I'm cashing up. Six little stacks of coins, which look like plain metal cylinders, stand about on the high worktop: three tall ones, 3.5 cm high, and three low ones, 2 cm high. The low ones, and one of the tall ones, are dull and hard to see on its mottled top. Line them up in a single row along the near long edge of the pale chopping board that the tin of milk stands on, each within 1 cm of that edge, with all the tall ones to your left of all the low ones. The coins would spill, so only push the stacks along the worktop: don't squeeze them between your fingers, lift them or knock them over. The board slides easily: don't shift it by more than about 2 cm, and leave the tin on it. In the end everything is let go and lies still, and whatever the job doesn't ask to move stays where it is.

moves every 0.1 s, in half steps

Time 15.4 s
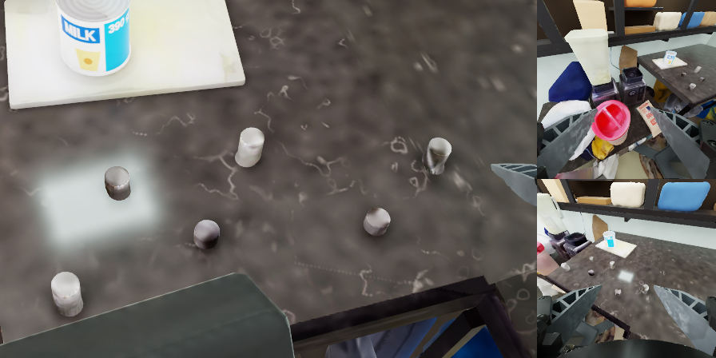C555 R568625348444560557572501570082e608593233 L387623273502558581600500498083e436582163

Re500496500
R504498501500502497500e503486500
R510496504498504493500e506474500
R513496503497504492500e509460502
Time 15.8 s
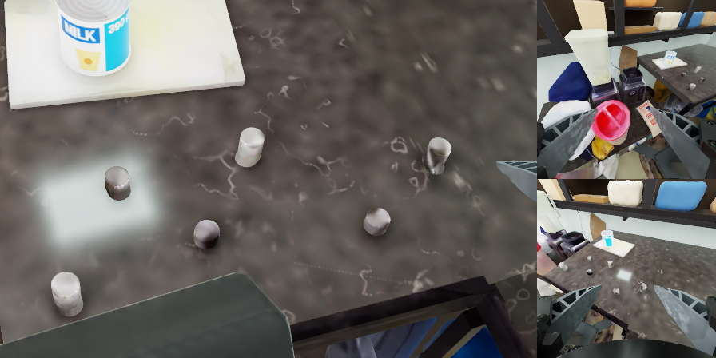C555 R570624348446561558573500568082e609589233 L387623273502558581600500498083e436582163

R514496505496504489500e509446505
R516496509496504486500e511434509
R513496509495504485500e510424516
R509500511490506484500e507416522
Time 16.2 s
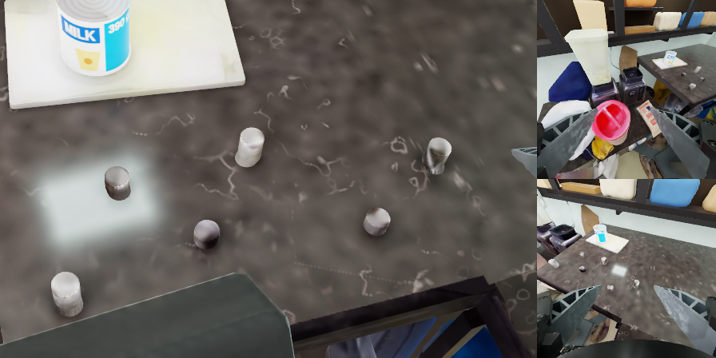C555 R573622350455567559576495565082e610576236 L387623273502558581600500498083e436582163

R505504512490504484500e505412531
R498508514490502481500e502410540
R492514515489502482500e497408548
R484520512488502484500e495412557
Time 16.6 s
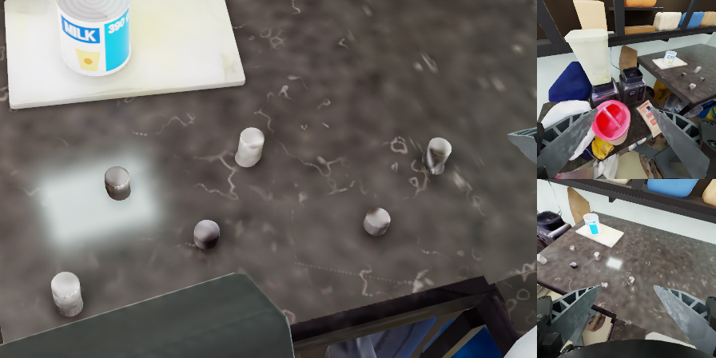C555 R573623354465575556578490562082e610559244 L387623273502558581600500498083e436582163

R479530511485502484500e491416567
R472538510485500484500e489424576
R468546506483500485500e485432580
R466552499481500488500e483442583
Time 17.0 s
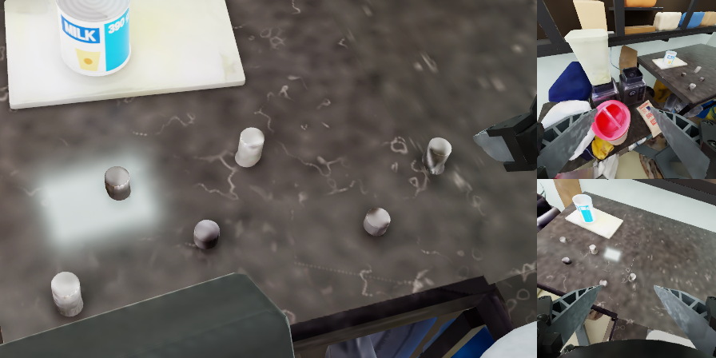C555 R568629357474583549578489561082e608544258 L387623273502558581600500498083e436582163

R466560494482500490500e481452585
R465564488482502490500e480464586
R465568480480502490500e480474583
R469566475480502493500e481484582
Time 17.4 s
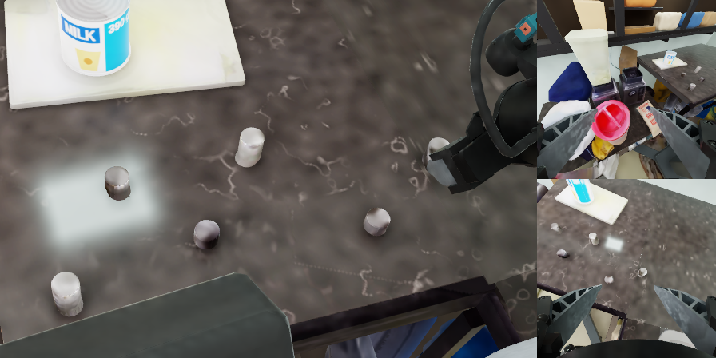C555 R562641355481590540580491560082e604537274 L387623273502558581600500498083e436582163

R473566471481502494500e482490575
R477562469481504494500e483496568
R478556467483504495500e485502559
R482546469486502495500e489506549
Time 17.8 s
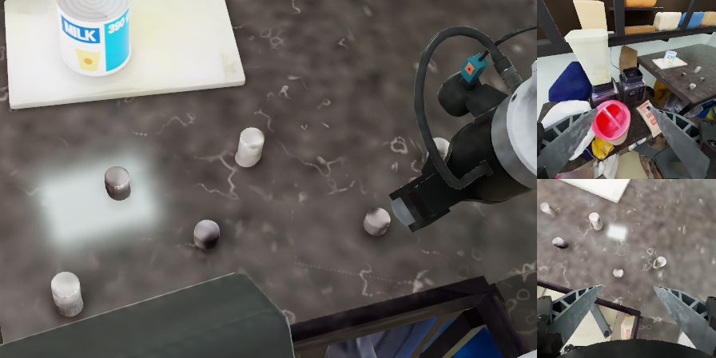C555 R557652350485594530581494558082e601536286 L387623273502558581600500498083e436582163

R487538472488502495500e491506537
R490528481491502498500e493506529
R493518486e495504517
R497506495e499502507
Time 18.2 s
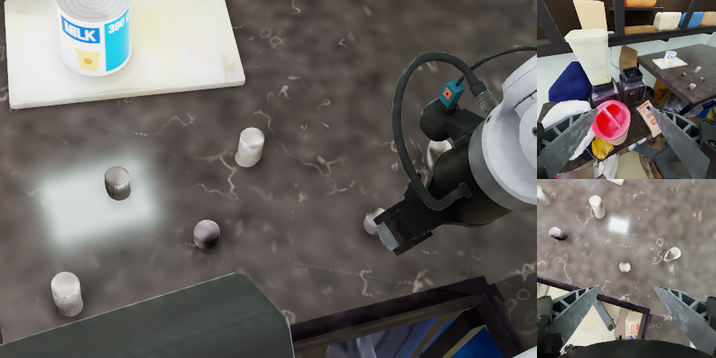C555 R556657347487596525582496557082e600537291 L387623273502558581600500498083e436582163

hold
hold
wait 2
R498508499500500500460
R498514499498500499460
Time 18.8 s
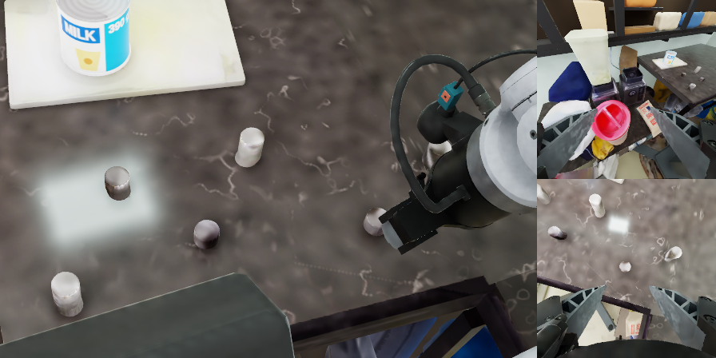C555 R556658347487596525582496557058e600538292 L387623273502558581600500498083e436582163

R498518499500500500460
R501518498500500500463
R503518497500500500476
R504518498500500500491
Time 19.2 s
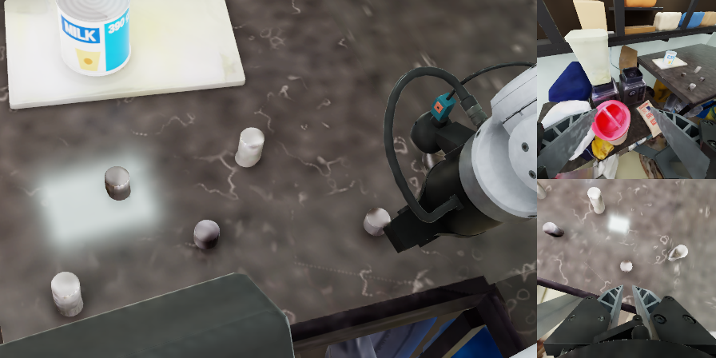C555 R555661346487596525582496558013e601540294 L387623273502558581600500498083e436582163

R502524501
R499528504
R493530505
R492528509
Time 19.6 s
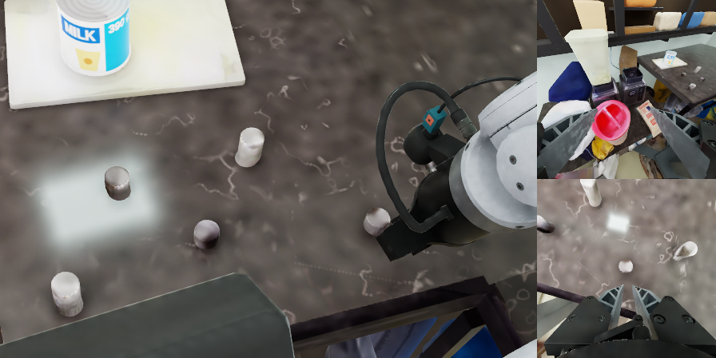C555 R555666347488596525582495557013e603545297 L387623273502558581600500498083e436582163

R489526512
R488524514
R485516517
R484508521
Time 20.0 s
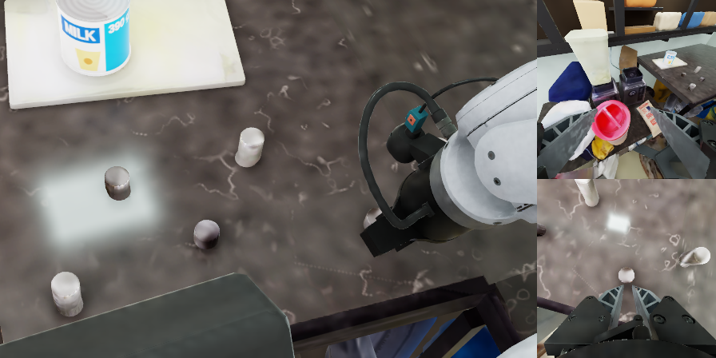C555 R553670351488596525582495558013e605553300 L387623273502558581600500498083e436582163

R482504524
R482502524
R482502524500498500500
R482502524
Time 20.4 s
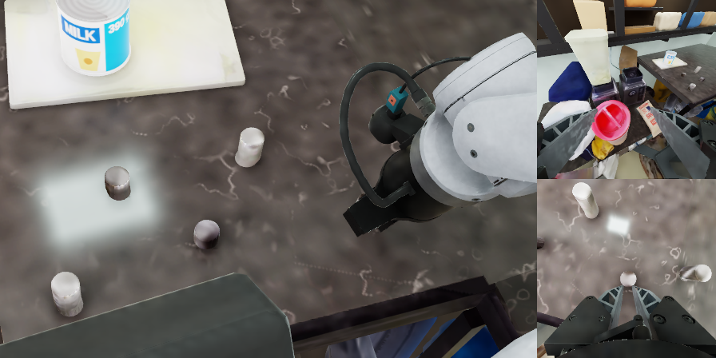C555 R549670356488596525581495558013e607559302 L387623273502558581600500498083e436582163

R482502524
R483504522499498502500
R483504522
R481504521500498500500
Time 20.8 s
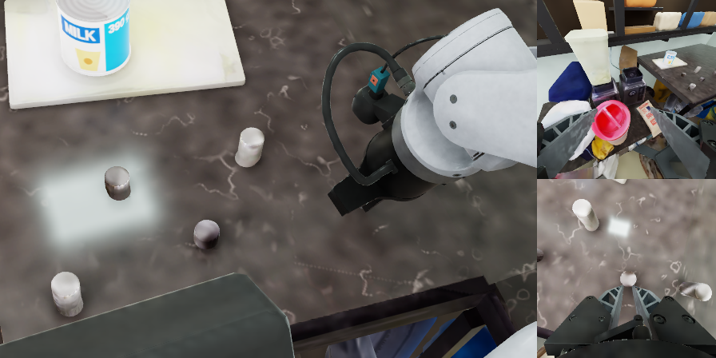C555 R546669361488596525580494560013e608568304 L387623273502558581600500498083e436582163

R480504523
R481506518499498502500e478482531
R488512514497496500500e464450543
R491506519498492496500
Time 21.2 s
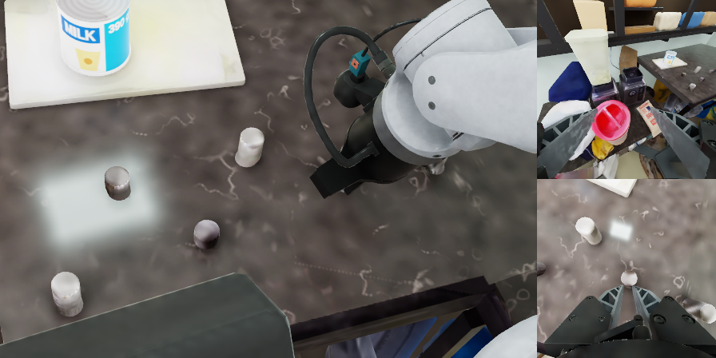C555 R541670365486596525579496561013e605567309 L387623273502558581600500498083e436582163

R487502523500494497500
R483502522501494498500
R484504521500492497500
R484502521500492497500
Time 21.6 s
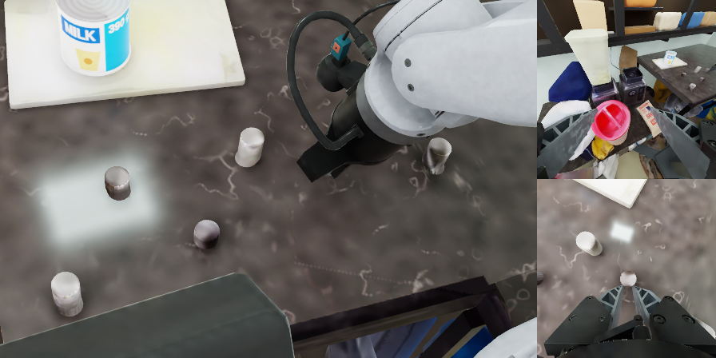C555 R538670370486596524576495565013e599563315 L387623273502558581600500498083e436582163

R483502522501492498500
R480502523501490498500
R482502524501490498500
R480500523501488498500
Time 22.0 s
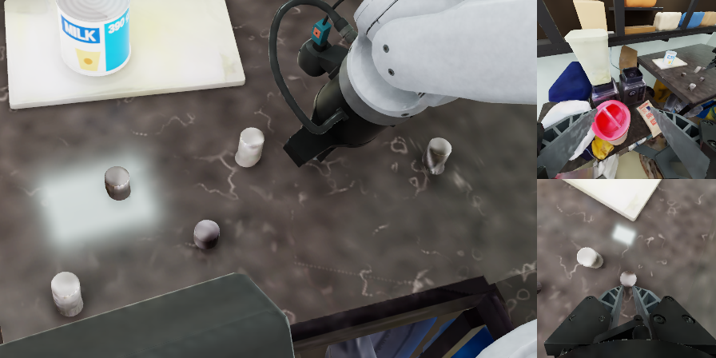C555 R534670374484596524571494570013e593561320 L387623273502558581600500498083e436582163

R481502521501488498500
R480502523501488498500
R479502521501486498500
R477500520501486498500
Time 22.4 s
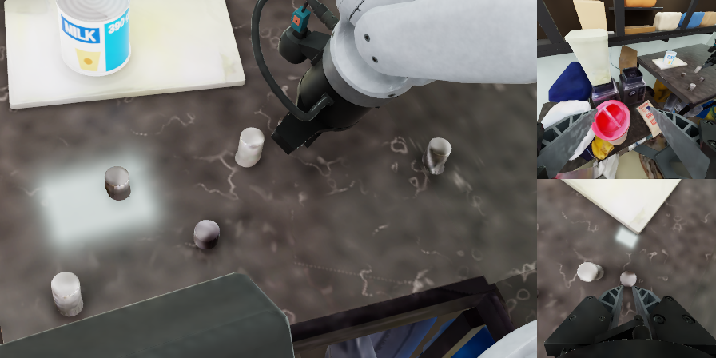C555 R530670378483596523565493576013e588559324 L387623273502558581600500498083e436582163

R477500520501488498500
R477500520501490498500
R477502520501492498500
R476502519501492498500
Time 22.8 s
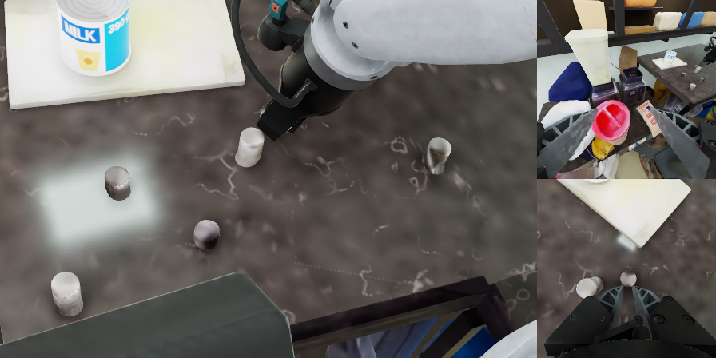C555 R526670382482596523560492580013e583559327 L387623273502558581600500498083e436582163

R474502517500492500500
R474500517
R476500519
R474500517
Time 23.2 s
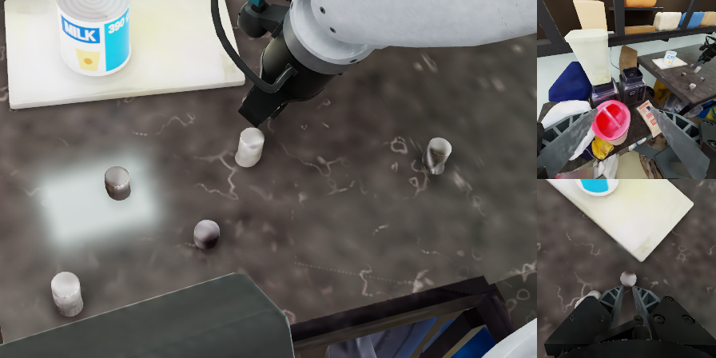C555 R521670386481596522558492581013e578559330 L387623273502558581600500498083e436582163

R473502516
R474502514
R475502513
R478502513
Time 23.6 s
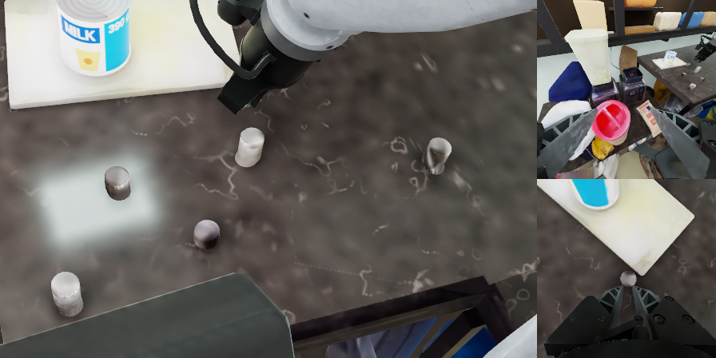C555 R516670389481596522558492581013e573559332 L387623273502558581600500498083e436582163

R485502508
R492502503
R500496497
R507490492
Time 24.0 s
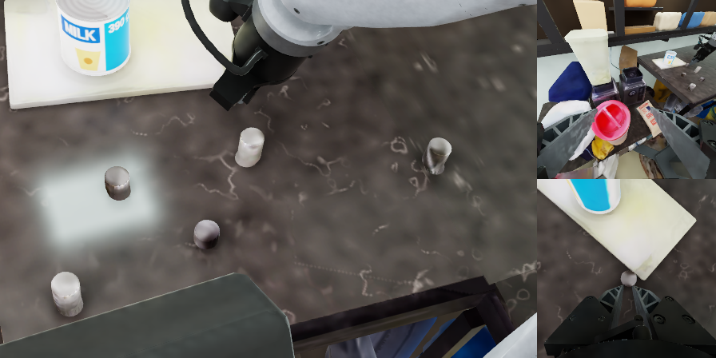C555 R515669389481596522557493582013e572559332 L387623273502558581600500498083e436582163

R520448486
R531410482
R515432495e525458471
R504474501e502480489
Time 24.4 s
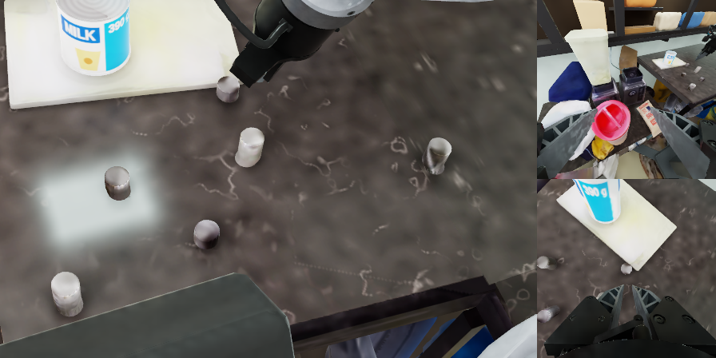C555 R518658387481596522558493581013e578553327 L387623273502558581600500498083e436582163

R504498498
hold
hold
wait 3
R508502494501496498500e503496497
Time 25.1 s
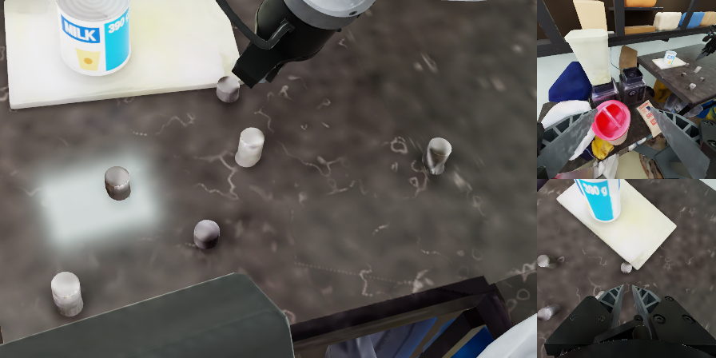C555 R519658386481596522557492582013e578552327 L387623273502558581600500498083e436582163

R522504474503486497500e516486485
R536506447504474495500e532478470
R541506427503468500500e541476459
R530506420499470502500e540478461
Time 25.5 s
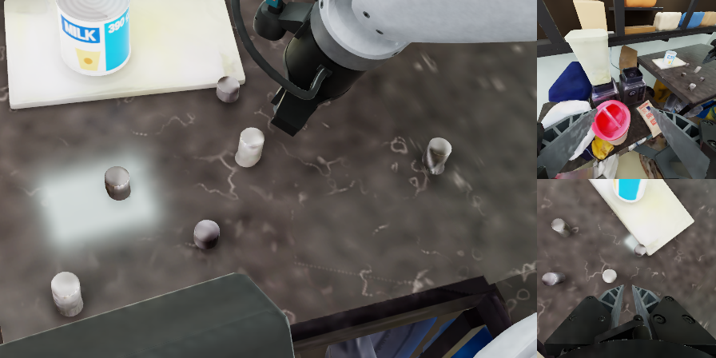C555 R526660375479596520540489591013e583548322 L387623273502558581600500498083e436582163

R519504442499480502500e527488473
R504500474500492503500e513496488
R500498494
hold
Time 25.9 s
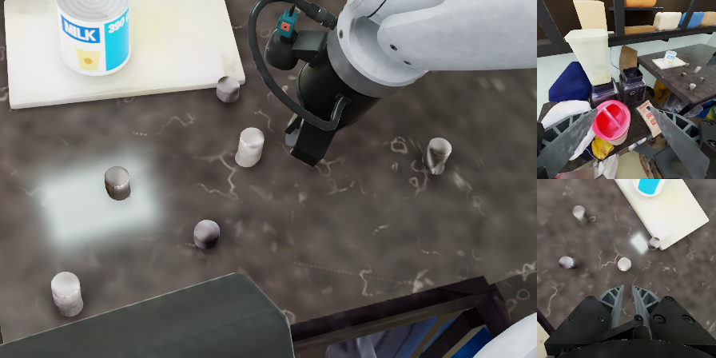C555 R527660370477596519534490594013e586547319 L387623273502558581600500498083e436582163

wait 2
R499512502
R496524502
R494530500
R492528501
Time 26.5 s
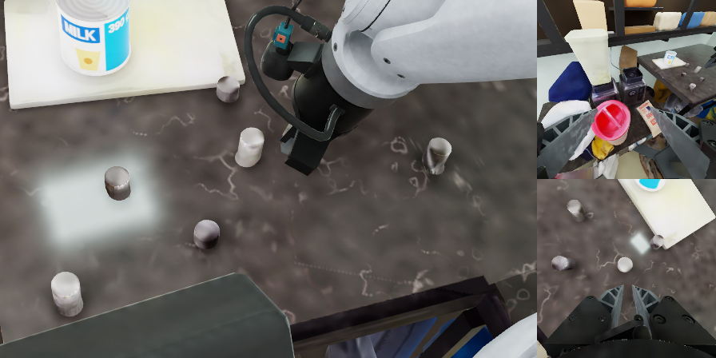C555 R526664370477595519534490593013e585549321 L387623273502558581600500498083e436582163

R490528499498502499500
R489528501
R482522503
R475516507
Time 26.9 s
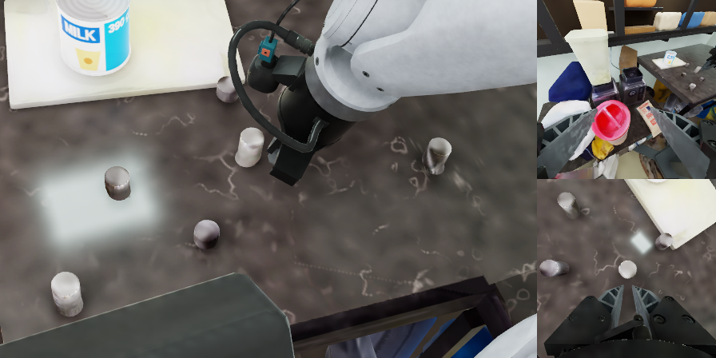C555 R524669370478596518535490593013e581551325 L387623273502558581600500498083e436582163

R474512509
R474506509
R474502509
R471500512
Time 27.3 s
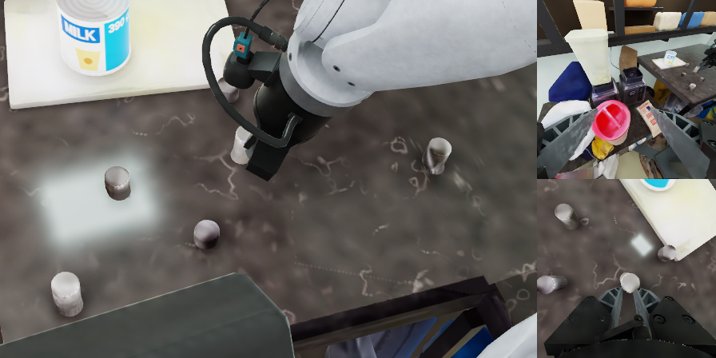C555 R518670372477596518535491593013e577552328 L387623273502558581600500498083e436582163

R472500510
R472500510
R472500510
R469500510
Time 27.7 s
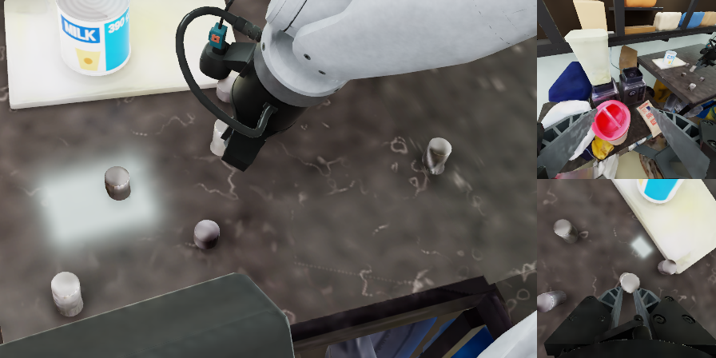C555 R513670374477596518535490593013e573553330 L387623273502558581600500498083e436582163

R469500510
R469500510
R472502510
R471502509
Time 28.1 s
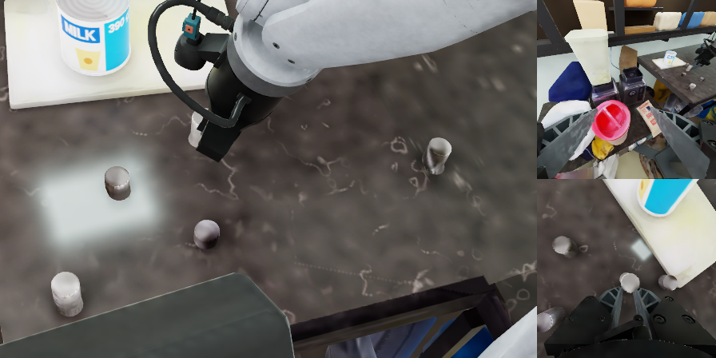C555 R507670376477596518535490593013e568554332 L387623273502558581600500498083e436582163

R471500509
R469500510
R469500510
R469500508
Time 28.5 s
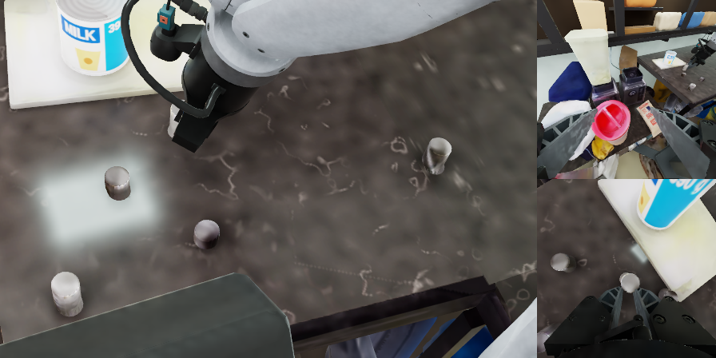C555 R502670378478596519535490593013e563555334 L387623273502558581600500498083e436582163

R469500508
R469500510
R468500509
R469502508
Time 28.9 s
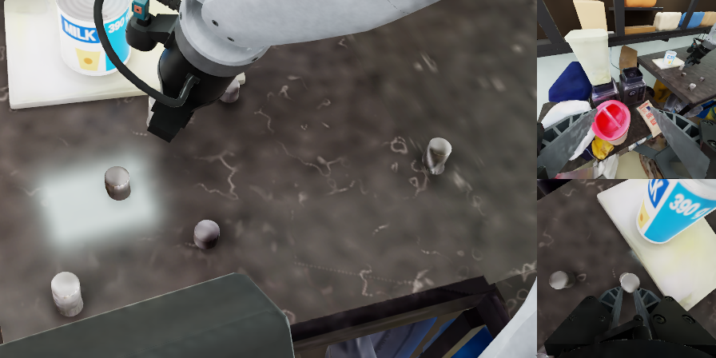C555 R496670380478596519535490593013e558556335 L387623273502558581600500498083e436582163

R468502506
R469500508
R471500506
R473500506
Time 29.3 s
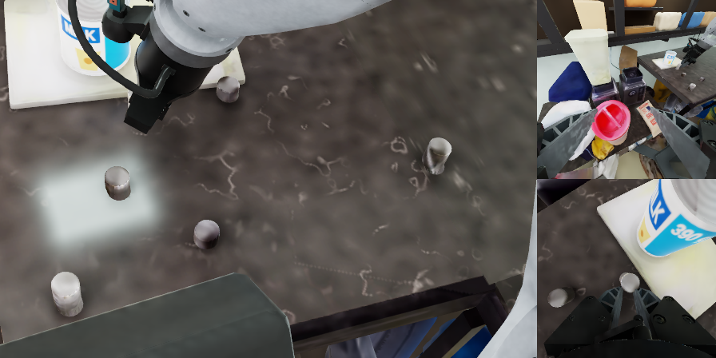C555 R491670382478596519535490593013e554557336 L387623273502558581600500498083e436582163

R475500504
R475500504
R480502501
R486502501
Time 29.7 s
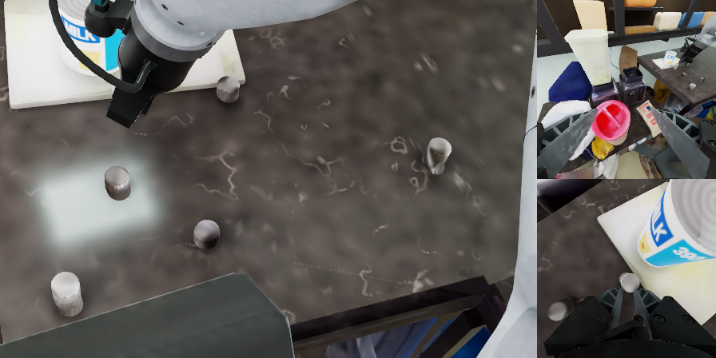C555 R487670383478596519535490593013e551558337 L387623273502558581600500498083e436582163

R498496496
R507490495
R521446492
R533408489
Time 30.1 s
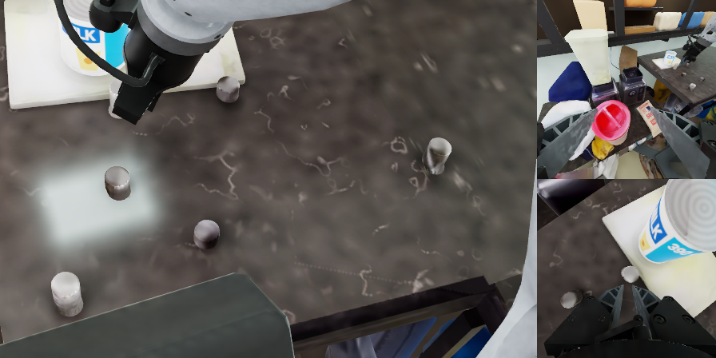C555 R490664381478596518535491593013e554555335 L387623273502558581600500498083e436582163

R518430497
R505474504
hold
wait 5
R503498503e506500500
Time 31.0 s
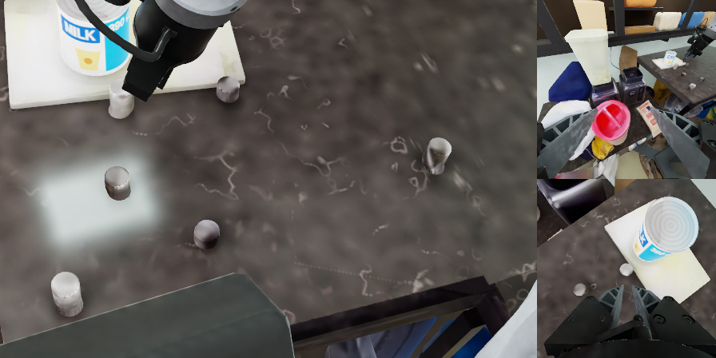C555 R491658381478596518535490593013e558550333 L387623273502558581600500498083e436582163

R506492508502500504500e515500498
R508482518503498508500e528502495
R516474527506494511500e539502492
R523466534507494514500e549504490
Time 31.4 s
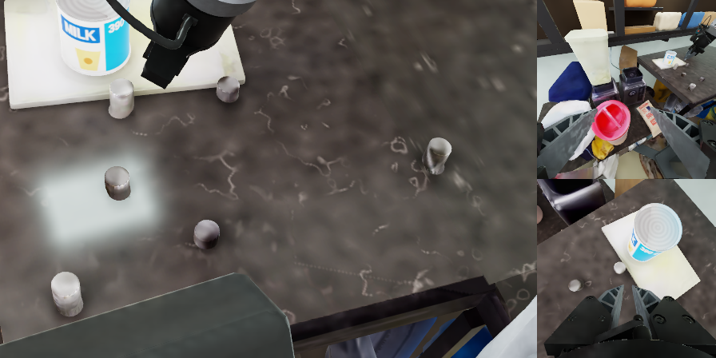C555 R494654385472594520532489594013e564551332 L387623273502558581600500498083e436582163

R534460538507492514500e559506485
R545458540508492515500e567510482
R555456538510490516500e575514475
R566458534509488514500e579520471
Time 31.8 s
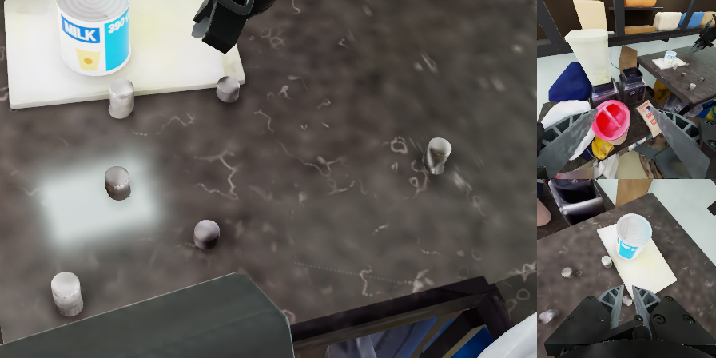C555 R504647392462590522523486596013e577553328 L387623273502558581600500498083e436582163

R578464529509490511500e580526467
R585468522511490509500e580530461
R594476511508488507500e579536455
R602488502506486502500e575542454
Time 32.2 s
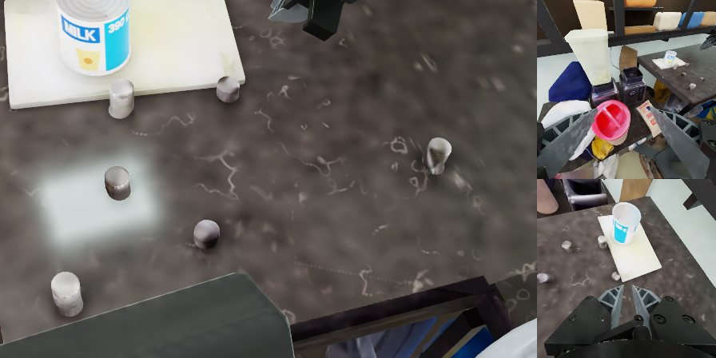C555 R523643394458588522513481597013e592559320 L387623273502558581600500498083e436582163

R607498496506488500500e571548450
R610508487504490498500e565552448
R611516477500492497500e558554447
R610526472497492495500e549556447
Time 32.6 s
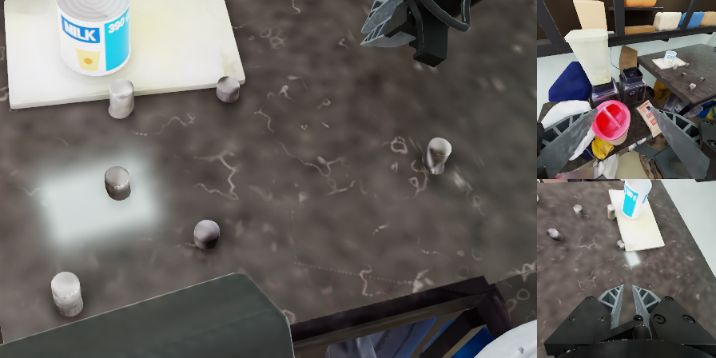C555 R546646390460590519502480598013e604569310 L387623273502558581600500498083e436582163

R605534465497494492500e542558449
R597536463497496492500e535556451
R584538459494496492500e528552456
R574538461492496493500e520546462
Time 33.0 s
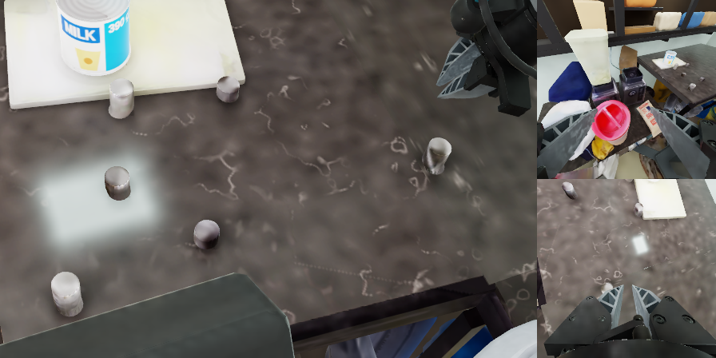C555 R566654382467593514496484599013e611580301 L387623273502558581600500498083e436582163

R566536462492496493500e515540468
R553530467494498495500e511536472
R531518480497500497500e507528480
R518510489e504516490
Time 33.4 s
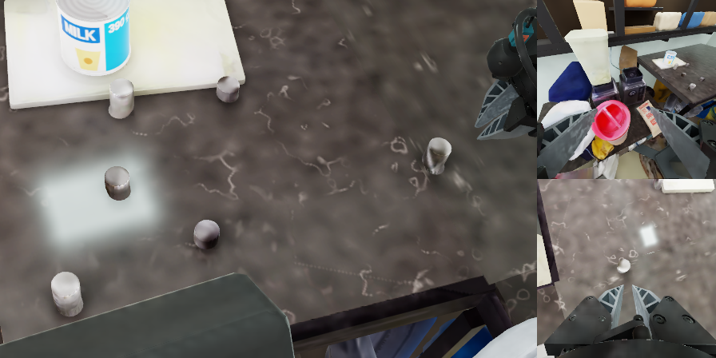C555 R576660376471595509494489599013e613586296 L387623273502558581600500498083e436582163

R505502497e501506496
hold
hold
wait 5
R497512500
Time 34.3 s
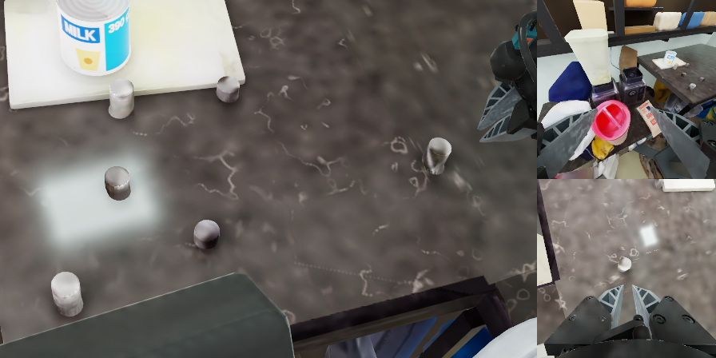C555 R576660376471595510494488599013e613586296 L387623273502558581600500498083e436582163

R496524499
R497530497
R494530498
R493528496
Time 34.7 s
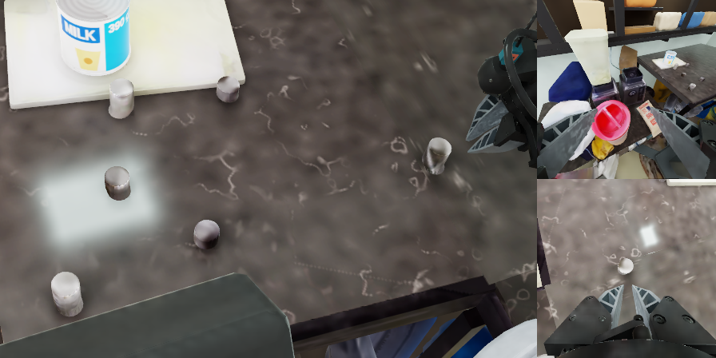C555 R575665375471595510494488599013e612585297 L387623273502558581600500498083e436582163

R493528496
R484522497
R477516496
R476512497
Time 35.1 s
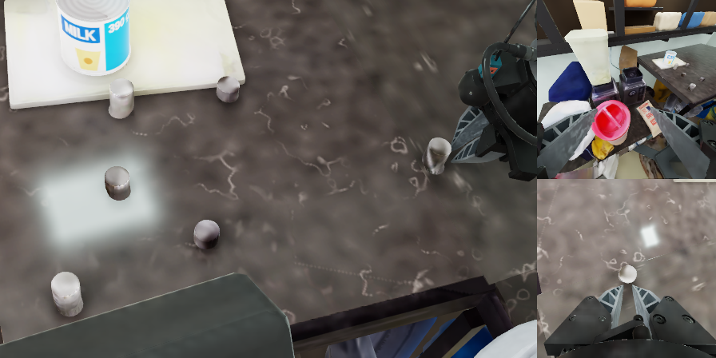C555 R571669375470595510494488599013e612583299 L387623273502558581600500498083e436582163

R476508497
R474504496
R471502496
R471502496
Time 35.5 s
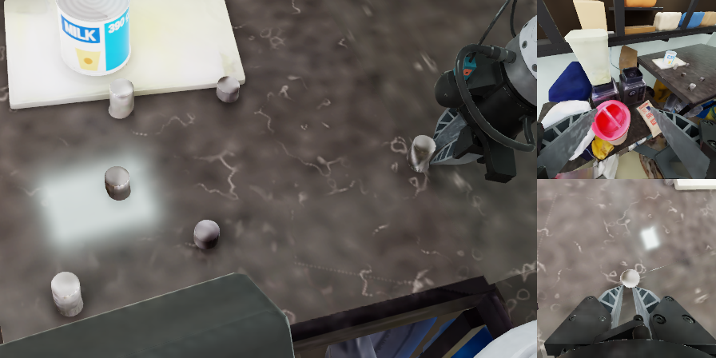C555 R566670375471595510494488599013e611580301 L387623273502558581600500498083e436582163

R471502496
R471502496
R473502495
R473502495
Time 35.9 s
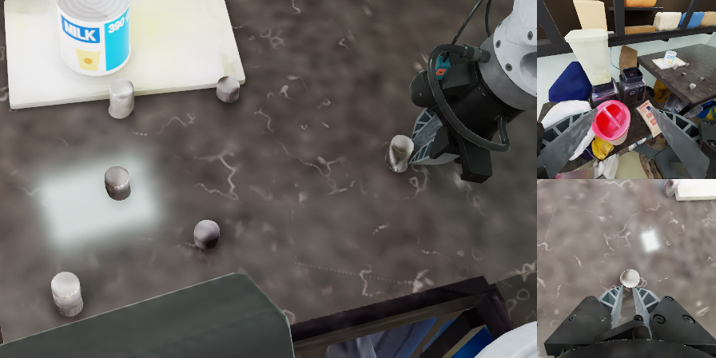C555 R560670374471595510494488599013e609578304 L387623273502558581600500498083e436582163

R471502496
R471502496
R471502496
R471500496
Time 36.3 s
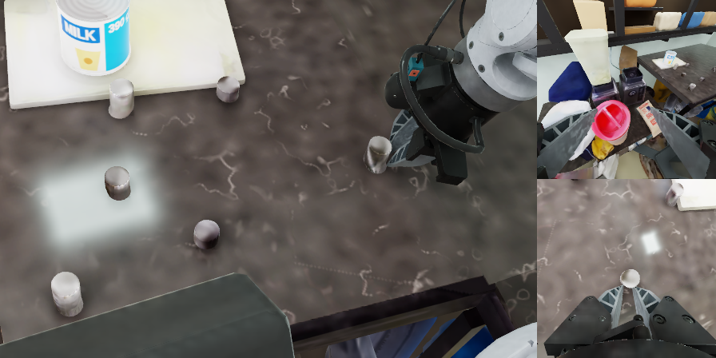C555 R554670373471595509494489599013e607575307 L387623273502558581600500498083e436582163

R470500498
R470500498
R472500499
R472500499
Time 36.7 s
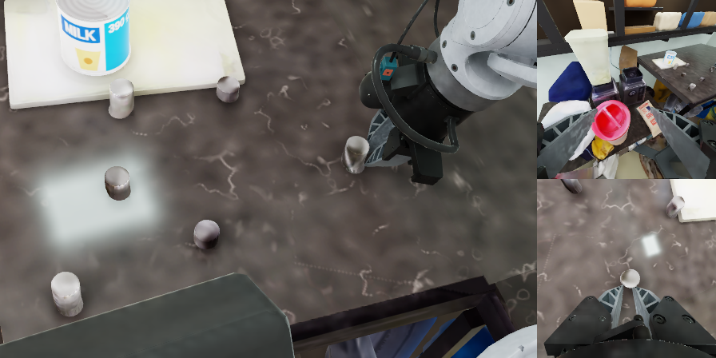C555 R548670372471595509494488599013e605573310 L387623273502558581600500498083e436582163

R470500498
R471500496
R470500498
R470500498
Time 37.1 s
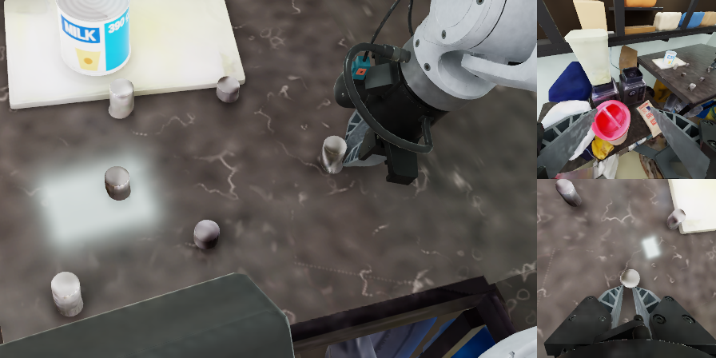C555 R542670372471595509494488599013e603571313 L387623273502558581600500498083e436582163

R470500498
R470500498
R470500498500502497500
R470500498
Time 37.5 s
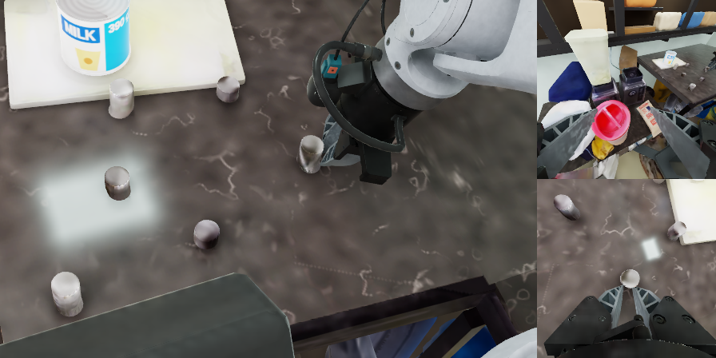C555 R536670371471595509495489599013e600569316 L387623273502558581600500498083e436582163

R470500498
R471502496
R471502496
R470500498
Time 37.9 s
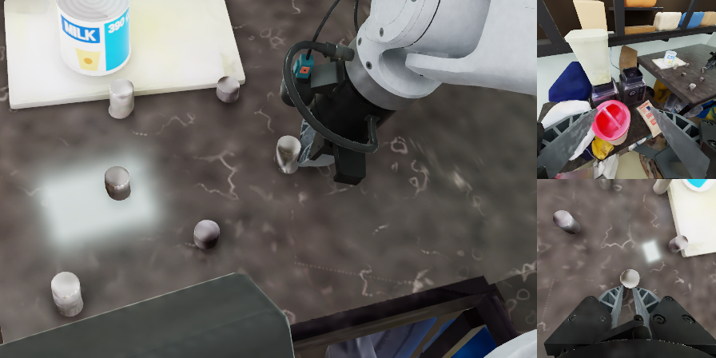C555 R530670371472595509495489599013e597568319 L387623273502558581600500498083e436582163

R470500498500502500500
R470500498
R470502498
R470500498501502498500
